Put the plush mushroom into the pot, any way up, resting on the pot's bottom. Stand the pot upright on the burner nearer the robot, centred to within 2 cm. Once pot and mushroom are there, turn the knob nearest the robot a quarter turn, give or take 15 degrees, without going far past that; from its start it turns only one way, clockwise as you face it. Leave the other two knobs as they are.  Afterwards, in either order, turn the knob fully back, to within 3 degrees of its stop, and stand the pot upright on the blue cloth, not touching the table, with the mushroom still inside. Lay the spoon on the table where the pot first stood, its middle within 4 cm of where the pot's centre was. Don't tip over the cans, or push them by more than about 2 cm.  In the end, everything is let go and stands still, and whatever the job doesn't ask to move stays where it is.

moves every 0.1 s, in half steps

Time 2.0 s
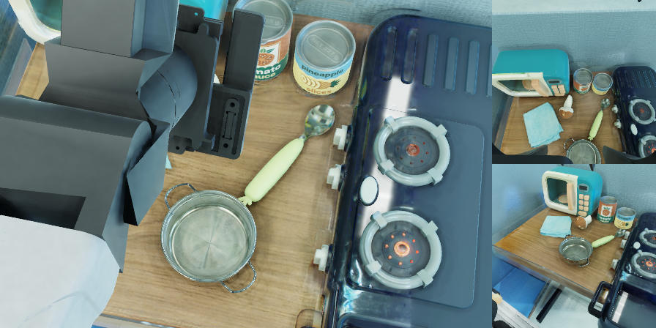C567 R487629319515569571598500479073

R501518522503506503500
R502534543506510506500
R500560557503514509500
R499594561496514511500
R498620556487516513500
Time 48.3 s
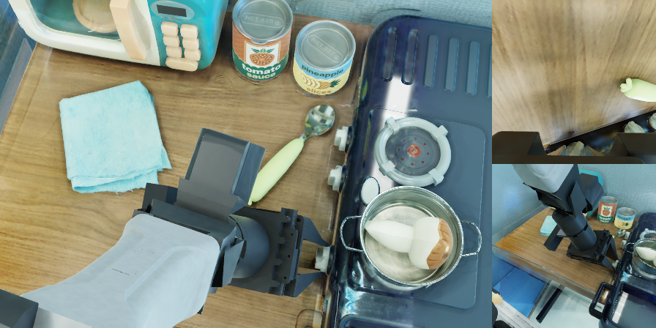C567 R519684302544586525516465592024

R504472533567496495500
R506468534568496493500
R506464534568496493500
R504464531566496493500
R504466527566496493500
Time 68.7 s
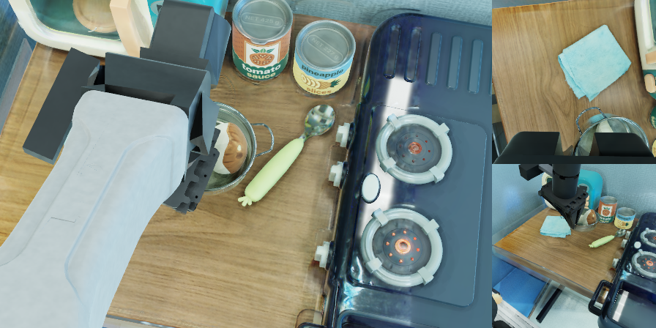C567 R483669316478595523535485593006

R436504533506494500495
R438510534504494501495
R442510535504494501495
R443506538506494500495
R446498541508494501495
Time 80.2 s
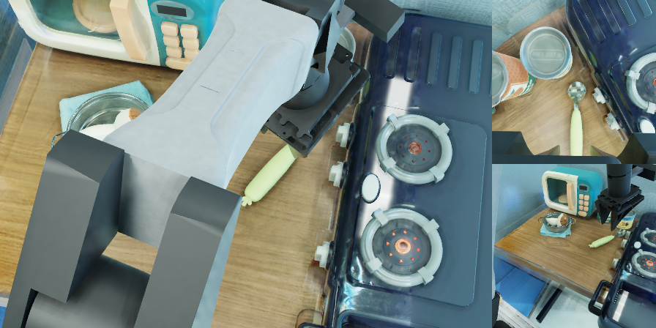C567 R509674331518596522577501436040

R504546506
R503546503
R502542501
R504540501
R502538501
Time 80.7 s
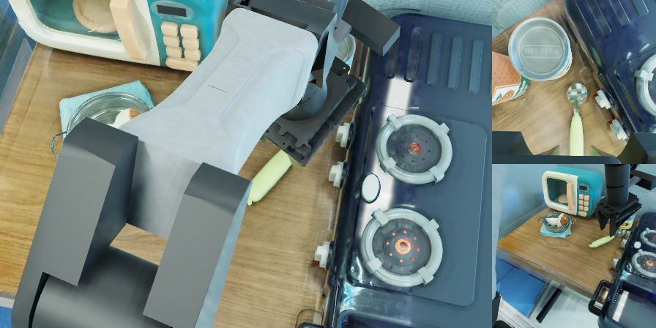C567 R509680331518596522577501436040

R503536499
R503534499
R503528499
R501528498500498500500
R500530494
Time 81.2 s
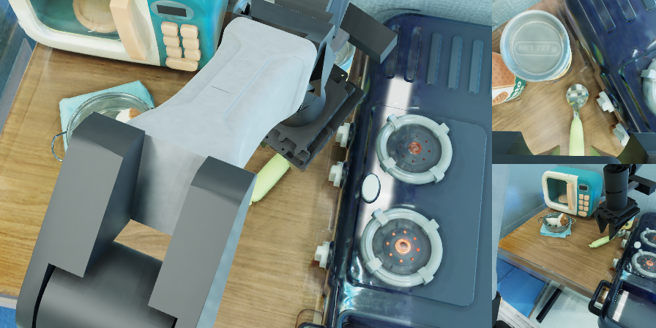C567 R509683331518596522577501436040

R500526494
R501522496
R501518496
R501516496
R501516496
R501516496
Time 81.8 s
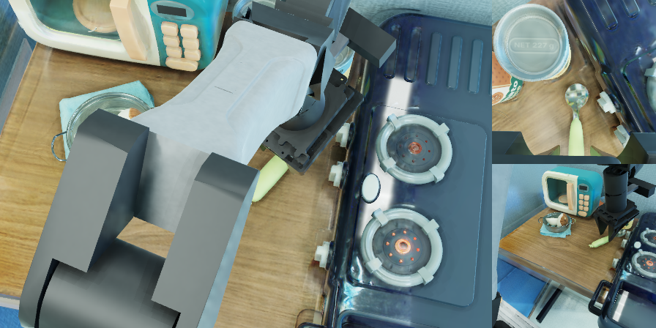C567 R509684331518596522577500436040

R501514496
R500508500
hold
hold
hold
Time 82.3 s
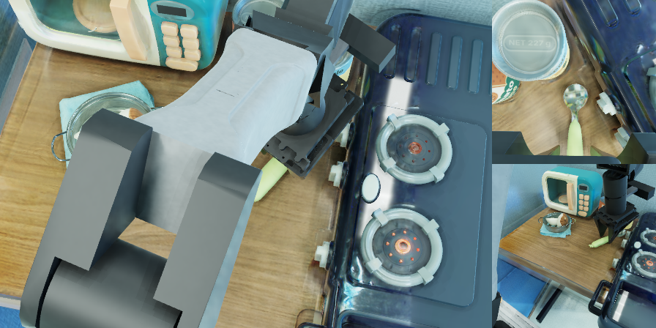C567 R509686331518596523577501436040

hold
hold
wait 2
R498500499499500502493
R498500499499500502493
R498500499499500502487
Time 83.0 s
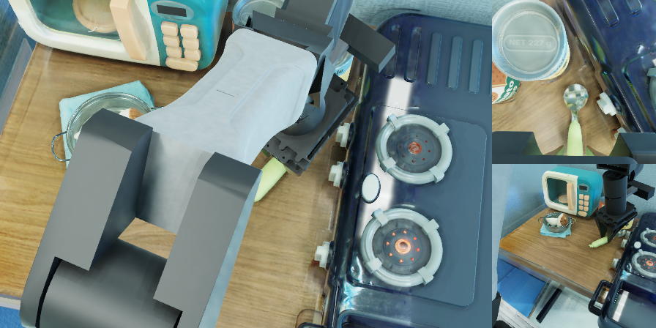C567 R509686331518596523577501436029

R498500499499500502487
R498500499499500502493
R498500499499500502489
R499500497500500500493
R499500497498500499489
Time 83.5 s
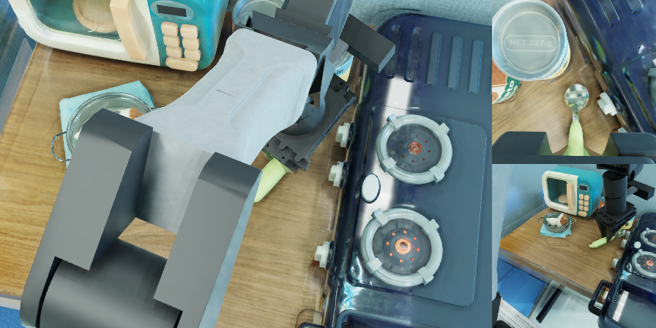C567 R509686331518596523577501436017

R499500497498500499490
R499500497500500500493
R498500499500500500493
R495474490496500501490
R493450483492500504490
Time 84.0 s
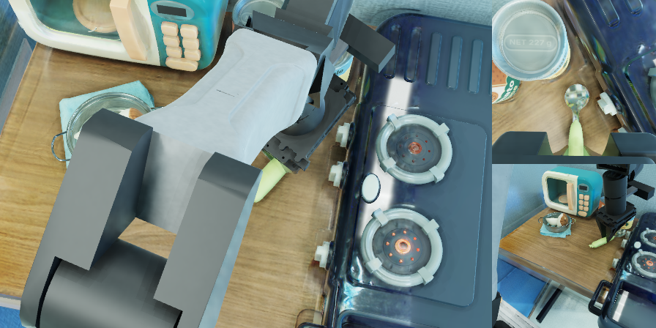C567 R509686330517596521577500436017

R495426490496500501490
R502406507504500499490
R507416517510500495490
R505430516512500496490
R503442509510500495490
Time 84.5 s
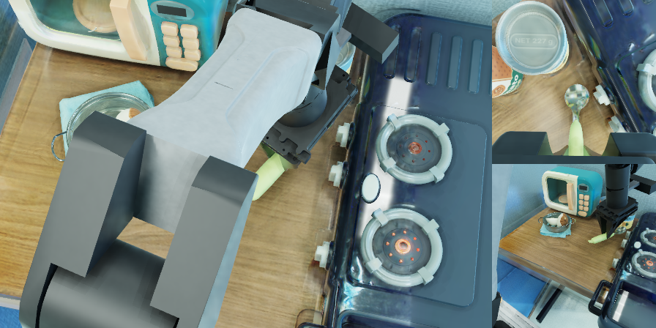C567 R509681329516597517577499436017

R503446509510500495490
R506444515512500496490
R507444517513500494490
R507448517513500494490
R506462515510500495490
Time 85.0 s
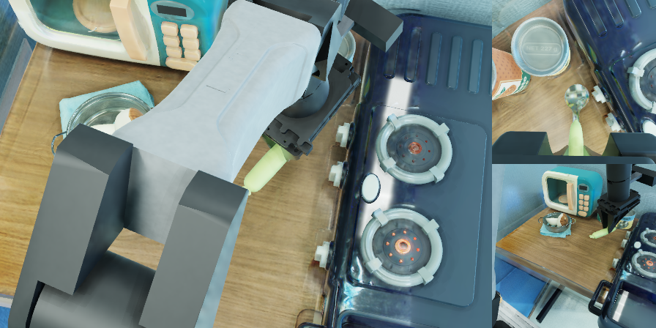C567 R509675330517596521577500436017

R503484505
R499504497
R497512495
R497512495
R497512495
R497512497
R499512497
R499512496
R499512496
R499510497
R499510497
R484512478500502500490
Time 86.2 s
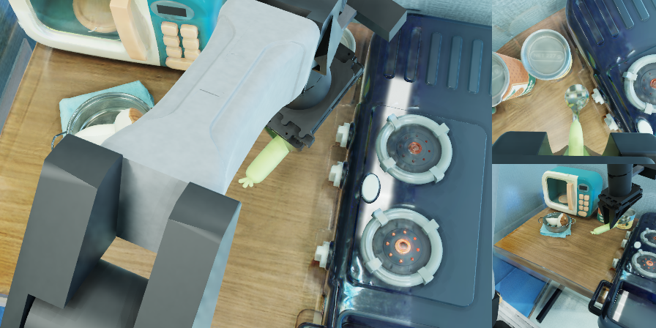C567 R509673331518596523577501436017

R467514459
R452510442503504499490
R448484449512504496490
R450466466522504492490
R471464492524504491490
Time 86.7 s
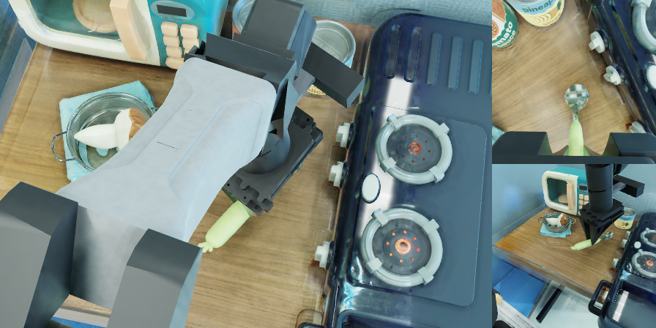C567 R498678314515598515577498436017

R472474489522504492490
R465484478517504493490
R456488462515504494490
R465484478515504494490
R477494492516504495490
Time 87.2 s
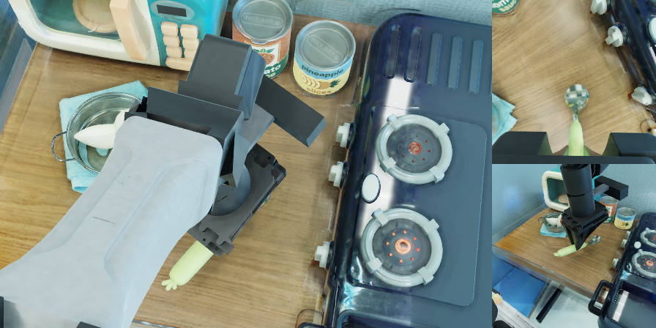C567 R490677305516597517577498437017

R487506500514504496490
R487514496511502498490
R491506503511500498490
R499502516515502494490
R502502526516502495490
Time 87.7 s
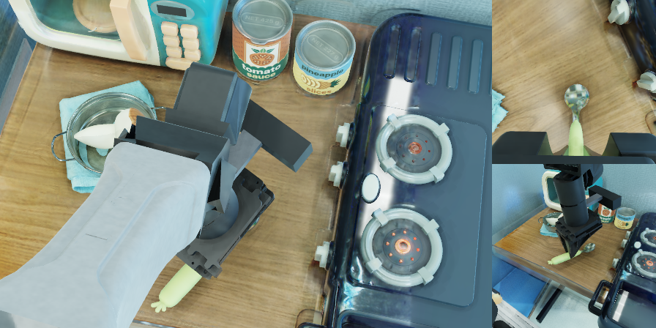C567 R488682301516598515577498437017

R504504527516502495490
R502506524516502495490
R503508522514502496490
R503510522512502496490
R503510522512502496490
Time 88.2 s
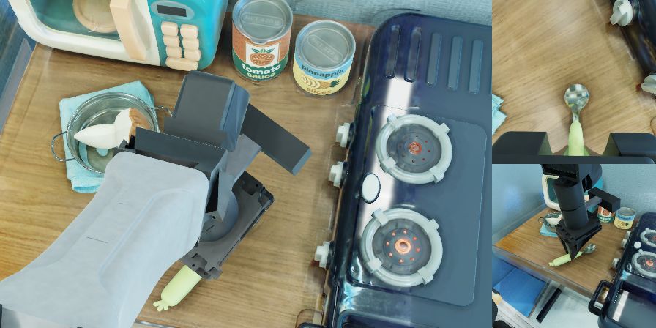C567 R488684302517597518577499436017

R502512520511502498490
R501510517509502499490
R501506517507502498490
R501504517507502498490
R501504515507502498490
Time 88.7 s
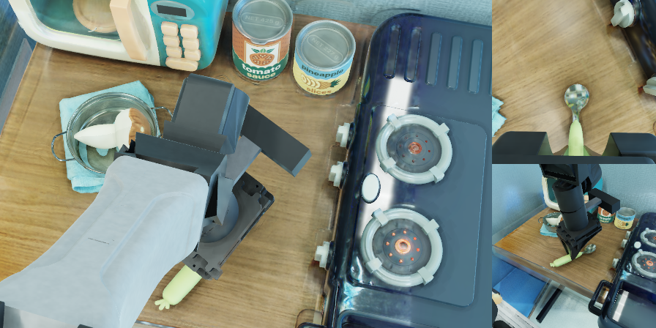C567 R489685302517597519577499436017

R501502515507502498490
R499502515507502498490
R500502513
R500504506
hold
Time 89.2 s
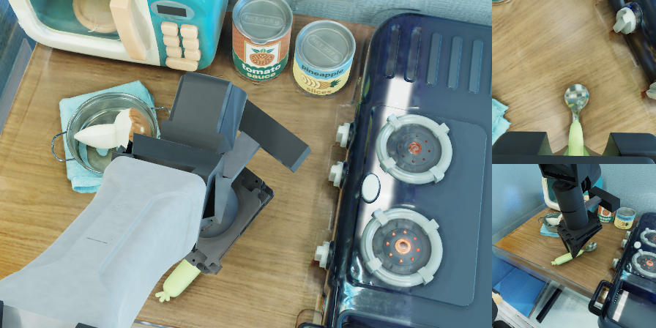C567 R489685304518596522577501436017

hold
hold
hold
hold
R500500500500500500522
R500500500500500500522
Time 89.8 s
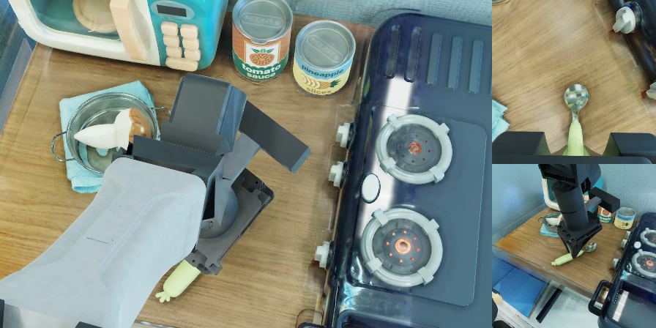C567 R489685304518596522577501436030

R498500499500500500518
hold
hold
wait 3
R496474486493500502500
R494448473488500504500
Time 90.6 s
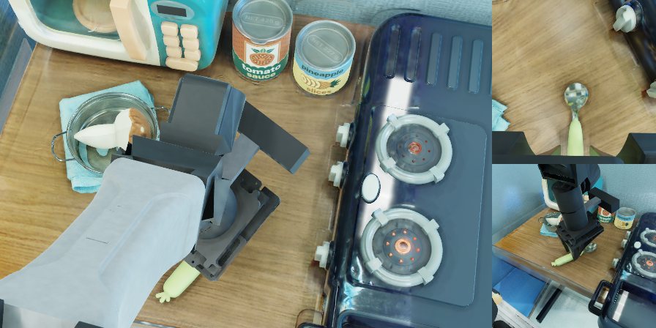C567 R488685303518596521577500436038

R494408475489500502508
R498368489496500501508
R503360509507500498509
R505374516511500498500
R500422500
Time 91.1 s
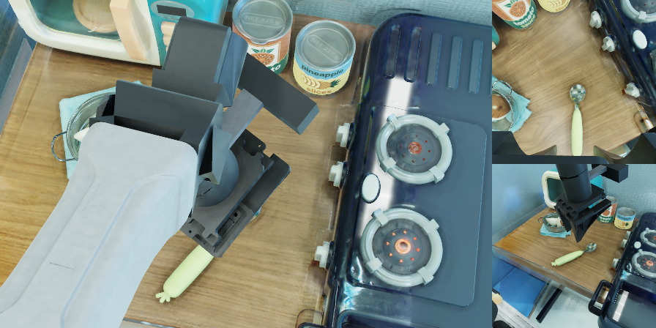C567 R489667306518596523577501436048

R496456486
R496472482
R498472487
R498472493
R499472496
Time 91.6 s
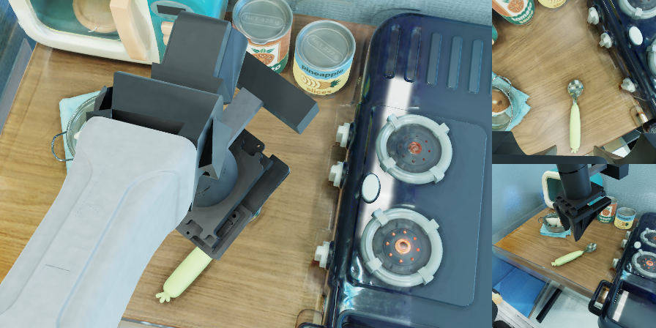C567 R488666304518596520577499436048

R500472500
R501476503506500500500
R501488503
hold
R498504499
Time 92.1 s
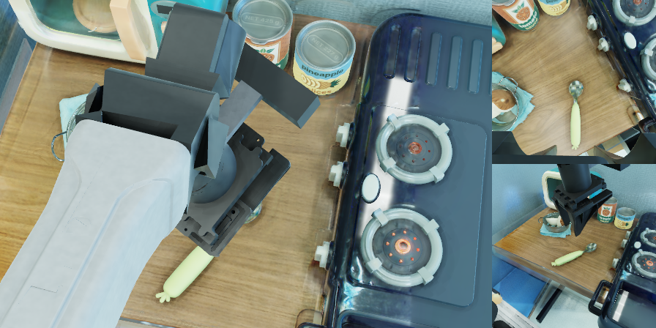C567 R488662304518596522577500436048

R498504499
R498504499
hold
R497504501
R497504501
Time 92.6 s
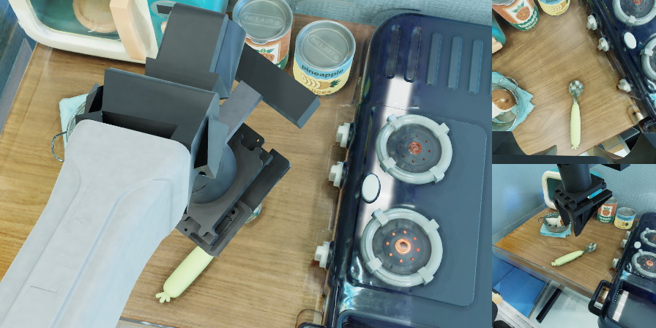C567 R488662304518596522577500436048

hold
hold
hold
hold
hold
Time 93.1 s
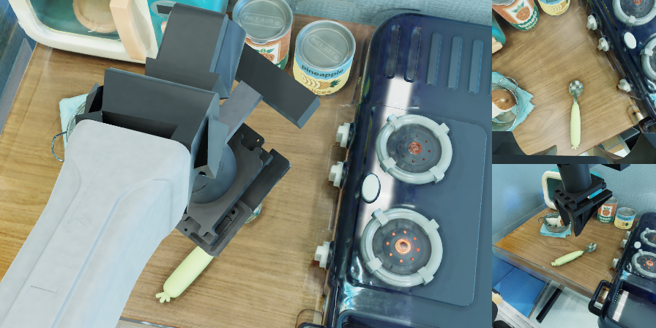C567 R488662304518596522577500436048

done
